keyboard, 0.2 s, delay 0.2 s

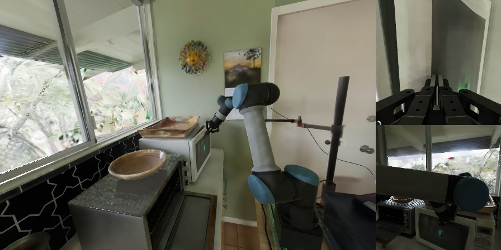R 132 316 1053, -57 79 23, 74 61 -29, 1. Camera 597, -2 22 97, 100 7 0

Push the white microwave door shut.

> a6 w2 q1 x1
